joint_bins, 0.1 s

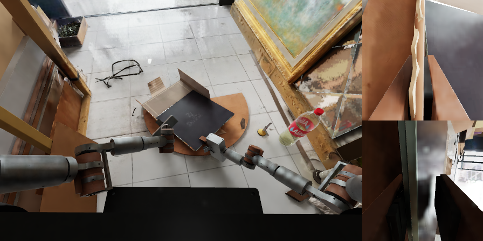R joints -82 78 57 -55 -31 -14 -45, 573 -111 74, 63 65 -42, 31 28 91, 19. L joints -115 -110 147 -28 28 58 -136, 651 112 87, 54 17 -82, 66 -69 30, 2. Torso joints 20. Base. Camera 154 -1 960, 53 1 -85, 1 -100 -1

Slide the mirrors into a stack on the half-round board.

125 126 128 124 129 128 128 0 128 128 128 128 128 128 128 0 128 128 128 128
